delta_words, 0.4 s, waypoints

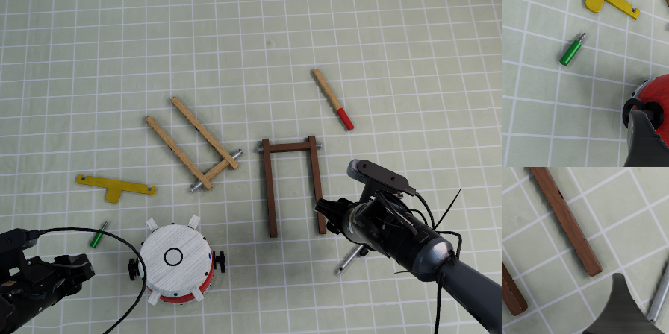R 164 985 293, -2 97 26, 90 13 -41, 36. L -260 911 210, 28 80 53, 90 -41 15, 24. Camera 1074, 0 93 37, 100 0 0

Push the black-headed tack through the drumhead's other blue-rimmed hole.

R right 71 down 41 away 38 tipnear 15 cw 17 tipleft 1 open 1 L right 0 tipaway 0 open 1
